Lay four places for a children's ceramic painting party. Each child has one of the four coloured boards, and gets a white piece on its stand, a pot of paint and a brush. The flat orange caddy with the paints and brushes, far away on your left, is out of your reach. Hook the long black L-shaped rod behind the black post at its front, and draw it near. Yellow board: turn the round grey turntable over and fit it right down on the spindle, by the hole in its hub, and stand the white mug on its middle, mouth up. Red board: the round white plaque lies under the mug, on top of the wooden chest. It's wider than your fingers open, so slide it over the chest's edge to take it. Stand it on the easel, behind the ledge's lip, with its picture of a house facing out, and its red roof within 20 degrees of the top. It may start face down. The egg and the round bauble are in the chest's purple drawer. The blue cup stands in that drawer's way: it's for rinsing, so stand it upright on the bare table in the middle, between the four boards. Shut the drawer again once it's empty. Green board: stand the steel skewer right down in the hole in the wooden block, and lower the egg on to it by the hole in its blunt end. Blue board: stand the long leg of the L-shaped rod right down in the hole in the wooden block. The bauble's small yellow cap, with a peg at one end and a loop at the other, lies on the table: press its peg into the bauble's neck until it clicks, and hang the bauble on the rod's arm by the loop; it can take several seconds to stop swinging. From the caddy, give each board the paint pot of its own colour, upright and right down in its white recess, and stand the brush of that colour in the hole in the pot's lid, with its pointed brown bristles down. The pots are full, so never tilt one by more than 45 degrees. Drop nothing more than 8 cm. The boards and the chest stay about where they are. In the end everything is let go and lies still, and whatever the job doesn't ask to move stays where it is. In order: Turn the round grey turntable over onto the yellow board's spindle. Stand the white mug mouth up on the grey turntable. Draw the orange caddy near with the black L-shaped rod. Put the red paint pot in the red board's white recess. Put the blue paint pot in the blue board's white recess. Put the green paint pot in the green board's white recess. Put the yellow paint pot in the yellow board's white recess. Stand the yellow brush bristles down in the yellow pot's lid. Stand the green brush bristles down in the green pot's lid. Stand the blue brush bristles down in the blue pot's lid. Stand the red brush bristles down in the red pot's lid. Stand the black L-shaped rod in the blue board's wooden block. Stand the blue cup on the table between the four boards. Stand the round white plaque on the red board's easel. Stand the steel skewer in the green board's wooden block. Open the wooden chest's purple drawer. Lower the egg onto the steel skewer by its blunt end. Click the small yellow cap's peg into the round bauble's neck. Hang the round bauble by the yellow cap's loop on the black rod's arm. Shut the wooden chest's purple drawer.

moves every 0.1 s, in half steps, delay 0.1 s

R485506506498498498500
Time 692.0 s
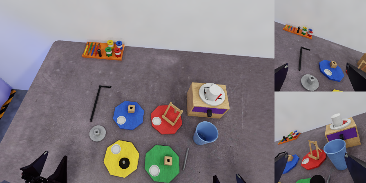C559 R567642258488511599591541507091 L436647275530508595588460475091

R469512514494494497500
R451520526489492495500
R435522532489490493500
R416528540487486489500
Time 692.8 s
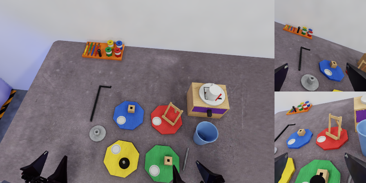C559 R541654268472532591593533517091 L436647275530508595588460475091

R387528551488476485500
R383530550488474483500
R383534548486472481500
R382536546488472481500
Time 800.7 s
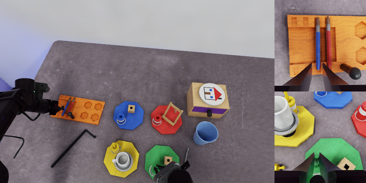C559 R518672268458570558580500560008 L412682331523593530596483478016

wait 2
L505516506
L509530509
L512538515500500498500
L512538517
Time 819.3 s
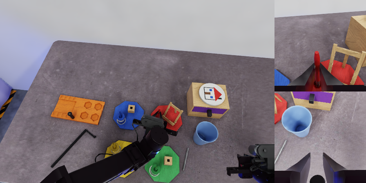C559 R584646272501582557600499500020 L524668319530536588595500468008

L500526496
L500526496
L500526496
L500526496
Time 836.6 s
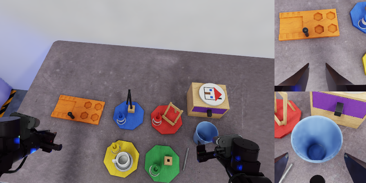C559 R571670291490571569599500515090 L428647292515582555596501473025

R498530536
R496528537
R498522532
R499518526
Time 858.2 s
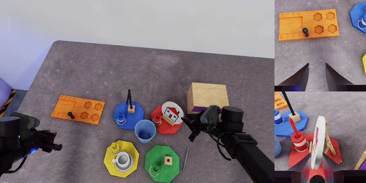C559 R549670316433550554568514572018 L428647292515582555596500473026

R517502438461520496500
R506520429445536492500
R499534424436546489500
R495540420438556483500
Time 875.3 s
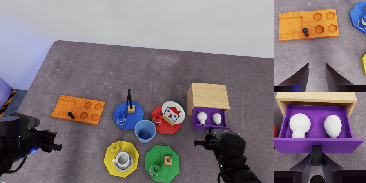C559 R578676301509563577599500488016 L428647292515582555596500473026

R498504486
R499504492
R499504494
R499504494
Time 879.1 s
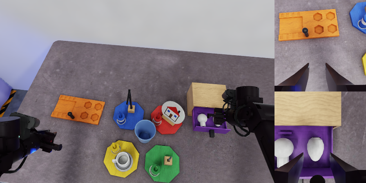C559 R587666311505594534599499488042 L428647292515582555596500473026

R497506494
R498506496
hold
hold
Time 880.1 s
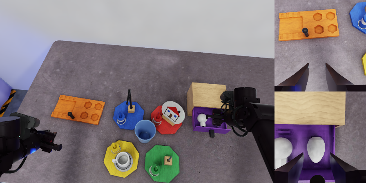C559 R587670312504595532599500488042 L428647292515582555596500473026

R502536516
R502530514
R501514508504500500481
R500506504504500500481
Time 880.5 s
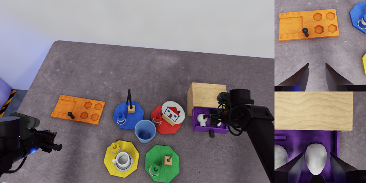C559 R587677314504595532599500488038 L428647292515582555596500473026

R500500502502500498489
R502500502502500498490
R502500502502500498490
hold
R502474498
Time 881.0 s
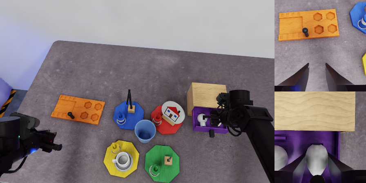C559 R587677314503594533599500489034 L428647292515582555596500473026

R499448494
R492426485503508506490
R485422478505516511490
R466438468512536531490
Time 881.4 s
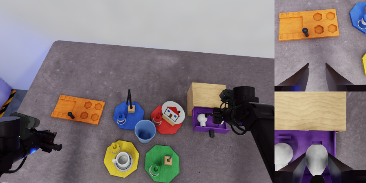C559 R587668313504594535599501487034 L428647292515582555596500473026

R448450464517552546490
R440454465518560556490
R440452469517560560490
R440450469513560565490
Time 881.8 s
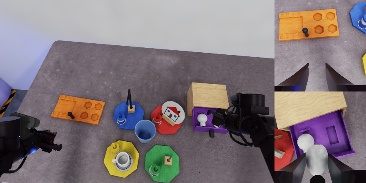C559 R577658306491589545586529459034 L428647292515582555596500473026

R438450467512558567490
R436452465506554570490
R438454465502552572490
R438468465496548575490
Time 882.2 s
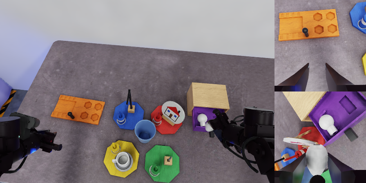C559 R566650298473578556548561437034 L428647292515582555596500473026

R438478465495546577490
R438492465489540578490
R438498465487538578490
R436508465481532579490
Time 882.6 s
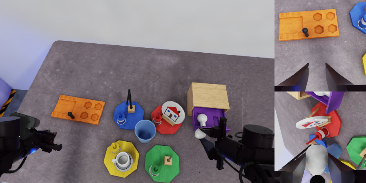C559 R555648291457566562503569428034 L428647292515582555596500473026

R436512465477528581490
R437516463471522580490
R435514463469518580490
R438512465466514574490
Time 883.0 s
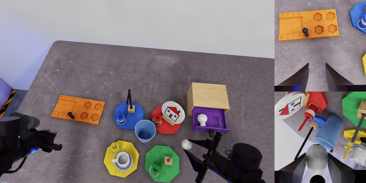C559 R542654283438549561456543421034 L428647292515582555596500473026

R440510465464510573490
R459516476472506552490
R474524487482502534490
R489514495494500517490
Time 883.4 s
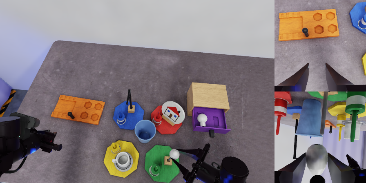C559 R532659277425535557442507419034 L428647292515582555596500473026

R494498497499498508490
R496490500
R498494498
R498494498
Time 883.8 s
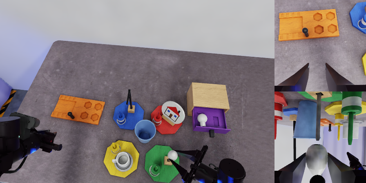C559 R531661276424533556441502419034 L428647292515582555596500473026

R498494498
R498494500
R500496500
hold
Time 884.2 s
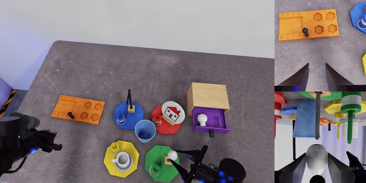C559 R531660276423532556442502419034 L428647292515582555596500473026

hold
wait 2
R500504500496502500490
R500506502490502501490
R500512502492502501490
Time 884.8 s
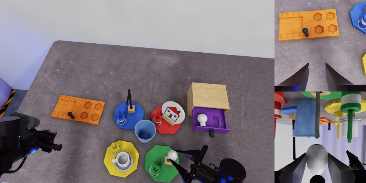C559 R531660276423532555442501419034 L428647292515582555596500473026

R502518500
R502520500
R500518500
R500516500
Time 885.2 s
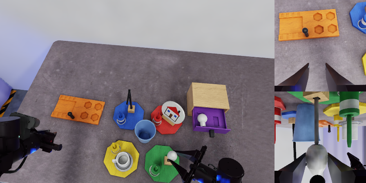C559 R531663276423533555441498419034 L428647292515582555596500473026

R500516500
R500518500
R500518502
R500518502
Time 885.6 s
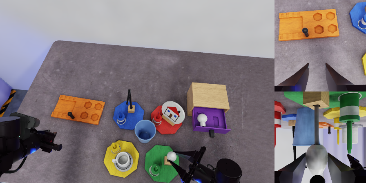C559 R531666276423533555441498419034 L428647292515582555596500473026

R500516500
R500516500
R500516500
R502510500
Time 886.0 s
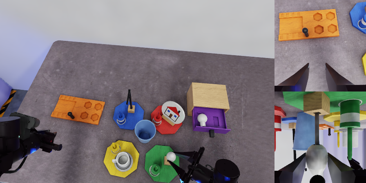C559 R531668277423533555441498419034 L428647292515582555596500473026

R502504500
R500504500
R500504498
hold
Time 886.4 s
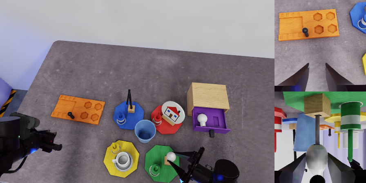C559 R531669277423533555441499419034 L428647292515582555596500473026

hold
hold
hold
R500502500500500498515 L513506490498504498500
R500502500500502498515 L526514479496506498500
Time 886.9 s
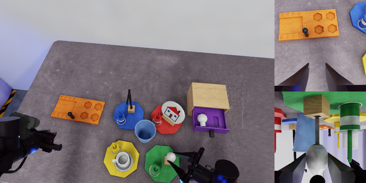C559 R531669276423533555441499419035 L429647292515582555596500473026

R521492486500502498510 L552530460494512499500
R541482473 L567540448492514499500
R550474476510496479500 L578546441492516501500
R547470485518492460500 L585550436494516501500
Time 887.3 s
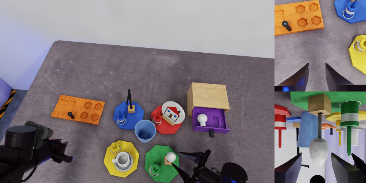C559 R537666274425534557439501420047 L440653284522584550593498463026

R546464499525486441500 L587552434494516503500
R547468507528482428500 L587550436496516502500
R547470509525474423500 L588550438498514502500
R547470509521470421500 L587550436498514500500
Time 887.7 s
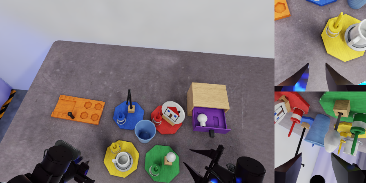C559 R544659275434547559449530419047 L455662272526586543587498451026

R546476511517464424500 L588550438500514500500
R546480513515460424500 L590548437502514500500
R545490523512454426500 L590548439504514500500
R542496531508450429500 L590548439504514500500
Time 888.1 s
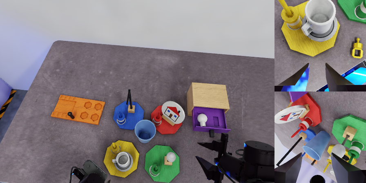C559 R553652279451569553494558419047 L475673256531588537578498438026

R539512542504444431500 L579540449504512500512
R538520550502442433500 L568534458504510498512
R537530560499438436500 L544518477506506497507
R536534566497436438500 L527508489506502497500
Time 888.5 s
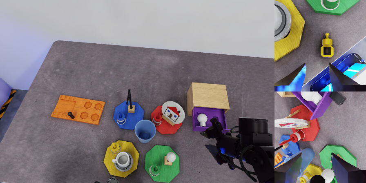C559 R560654289467585541544552427047 L489682246534588534571499430037

R536536564493434442500 L516504496
R536534564490432445500 L514506496502500500500
R535532560486432449500 L508502499
R533534557482432452500 L504500502
